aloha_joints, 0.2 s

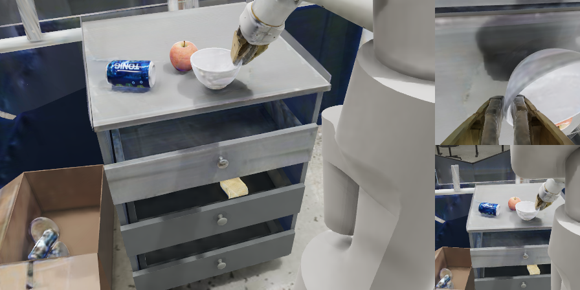R joints -10 20 40 65 -13 69 -149, 637 -114 64, 42 22 -88, 3 97 26, 6. Camera -152 233 514, 72 -27 -64, -35 -94 0
[-0.181, 0.342, 0.696, 1.140, -0.225, 1.197, -2.607, 0.03]

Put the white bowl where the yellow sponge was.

[-0.190, 0.348, 0.702, 1.160, -0.230, 1.173, -2.606, 0.18]
